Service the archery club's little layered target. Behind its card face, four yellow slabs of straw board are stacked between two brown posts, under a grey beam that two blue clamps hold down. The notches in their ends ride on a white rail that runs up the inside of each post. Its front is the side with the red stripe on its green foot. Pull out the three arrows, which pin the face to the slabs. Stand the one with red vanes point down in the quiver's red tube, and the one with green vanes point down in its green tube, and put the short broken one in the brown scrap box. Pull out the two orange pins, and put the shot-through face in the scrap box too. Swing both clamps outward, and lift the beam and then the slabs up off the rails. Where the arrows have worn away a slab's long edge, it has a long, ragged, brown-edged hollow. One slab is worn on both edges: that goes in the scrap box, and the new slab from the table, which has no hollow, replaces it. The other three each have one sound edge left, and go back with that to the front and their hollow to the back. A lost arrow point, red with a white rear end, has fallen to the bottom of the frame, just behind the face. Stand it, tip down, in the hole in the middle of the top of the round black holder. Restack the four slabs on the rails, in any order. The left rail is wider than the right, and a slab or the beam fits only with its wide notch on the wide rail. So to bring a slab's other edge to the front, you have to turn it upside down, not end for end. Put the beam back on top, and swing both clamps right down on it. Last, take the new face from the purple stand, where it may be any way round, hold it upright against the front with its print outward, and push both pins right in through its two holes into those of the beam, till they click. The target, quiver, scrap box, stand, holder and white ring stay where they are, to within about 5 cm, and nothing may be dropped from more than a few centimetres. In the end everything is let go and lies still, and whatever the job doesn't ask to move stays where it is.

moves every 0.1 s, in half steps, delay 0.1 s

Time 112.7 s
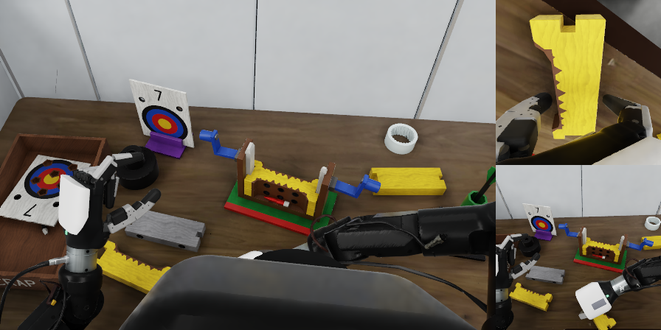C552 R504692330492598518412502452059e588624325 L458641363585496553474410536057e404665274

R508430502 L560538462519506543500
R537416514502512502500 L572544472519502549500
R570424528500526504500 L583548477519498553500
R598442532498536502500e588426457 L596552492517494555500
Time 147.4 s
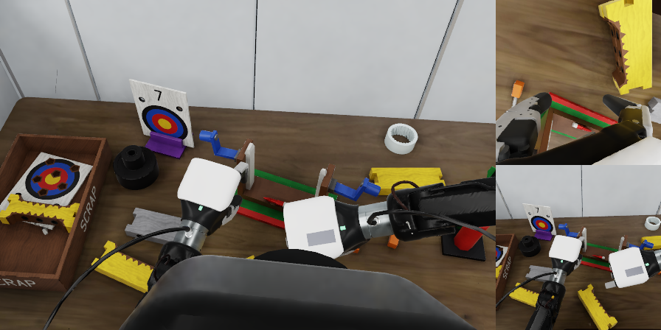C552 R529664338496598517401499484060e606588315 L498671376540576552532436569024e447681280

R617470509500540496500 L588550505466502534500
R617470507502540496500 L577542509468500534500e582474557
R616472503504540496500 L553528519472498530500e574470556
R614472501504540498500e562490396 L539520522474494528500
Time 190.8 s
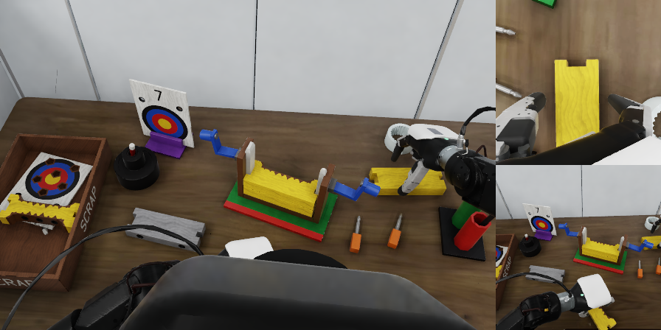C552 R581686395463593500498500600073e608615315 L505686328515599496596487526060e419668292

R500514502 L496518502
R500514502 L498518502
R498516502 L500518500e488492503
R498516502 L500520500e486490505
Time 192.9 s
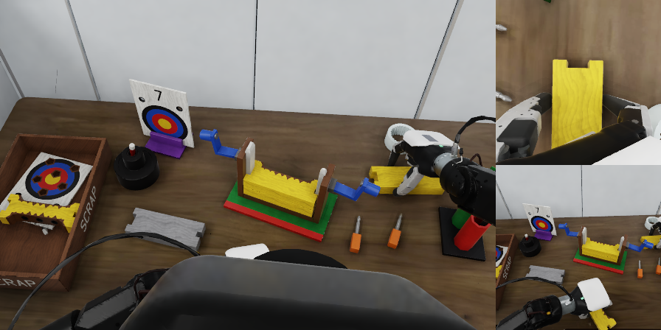C552 R580690395462593501496498600055e606617316 L505692329514599496596488527045e416666292

R502502498
R502504498
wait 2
L502472508504498500490
L507444514506494500490
L521426545512486497490
L537418574520480493490
L544420592520474493490
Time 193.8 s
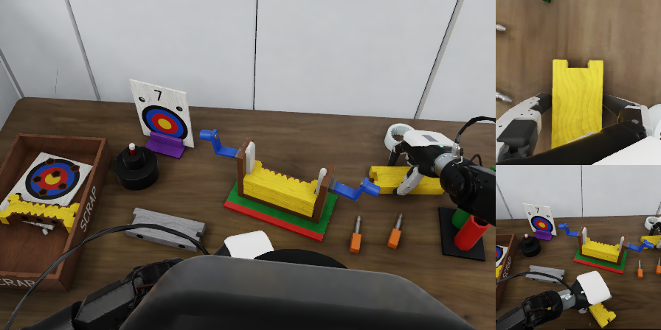C552 R580690395462592501496498600055e606617316 L505684334512599502593488534045e419664297

L546420593516474493490
L542420596510474493490
L540418598508472494490
L536414600506470494490
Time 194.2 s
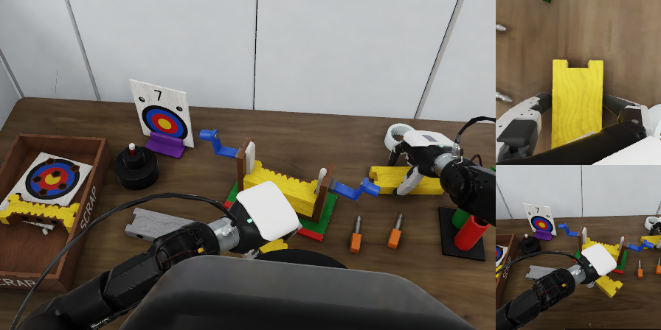C552 R580690395462592501496498600055e606617316 L511671352513598513585483550045e430662308

L534412596502472494490e584464561
L530410596498472494490e588456559
L530412598494470492490
L525436579492474494490
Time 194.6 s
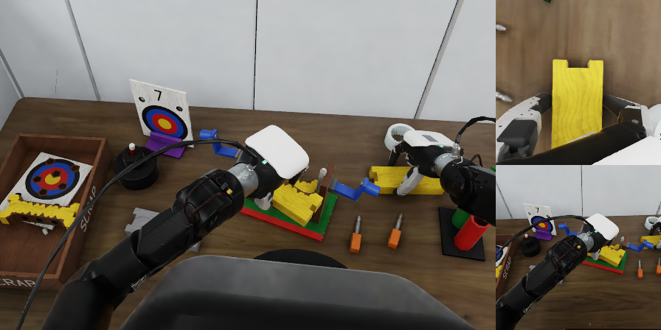C552 R580691395462592501496498600055e606617316 L514657370512598514572482566045e444655319

L517458557494480496490
L512478537494486498490e547484513
L510486529492488498490e544494505
L511488521492492498490
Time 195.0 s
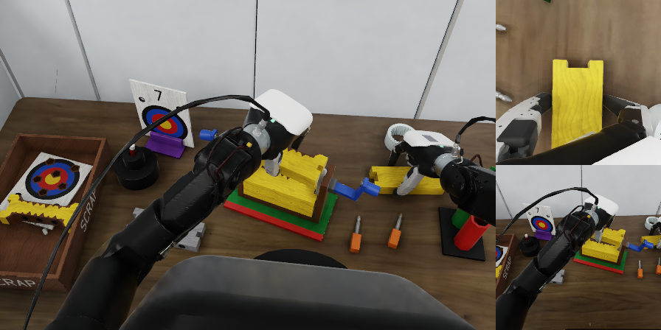C552 R580691395462592501496498600055e606618316 L516651381512599511562484577045e453648325

L509490513
L507498510498496498490
L504506506496494498490e524510493
L506510506496494498490e529514488
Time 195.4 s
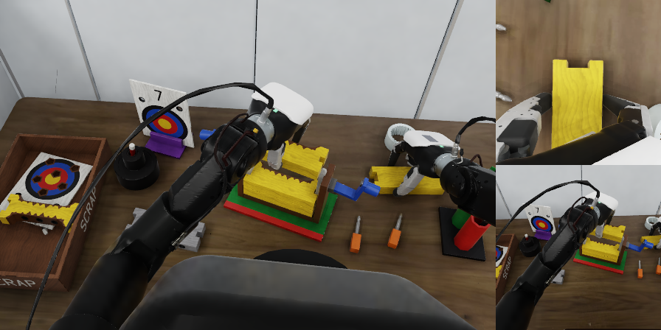C552 R580691395462592501496498600055e606618316 L517650384512599509559486580045e457647326

L508512504494496498490
L506512502494496498490
L502506502
hold
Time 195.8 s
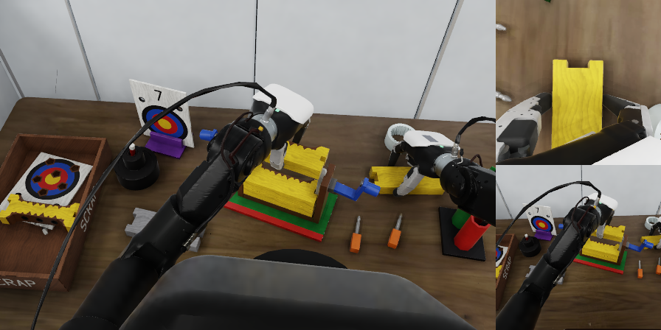C552 R580691395462592501496498600055e606618316 L517652385511599506556488582045e461649324

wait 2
L504500502
L508500504500502496490
L506504504
L504508502
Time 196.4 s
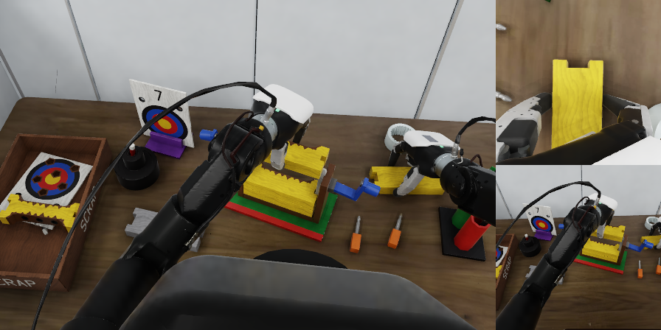C552 R580691395462592501496498600055e606618316 L518653385513599506555488582045e461649324

L504514498
L504516498e511514489
L504516498e513514487
L504516498
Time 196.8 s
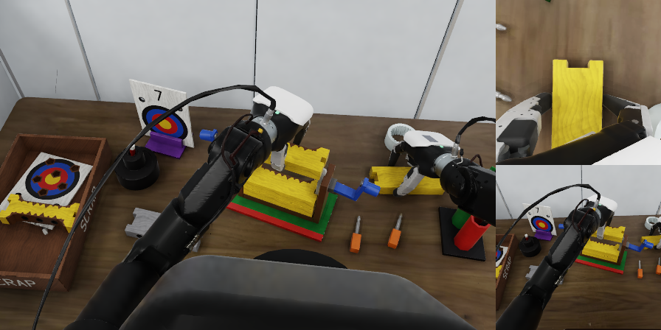C552 R580691395462592501496498600055e606618316 L518655386513599506556488582045e462651323

L502514500
L500508500
hold
hold
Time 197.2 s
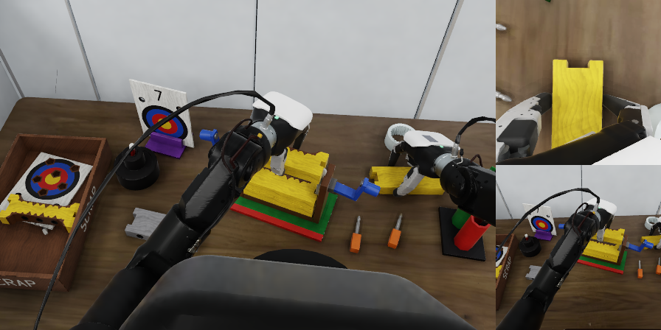C552 R580691395462592501496498600055e606618316 L518657385513599505556488582045e462653321

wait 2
L502524500
L502544500
L502548500
L500548498
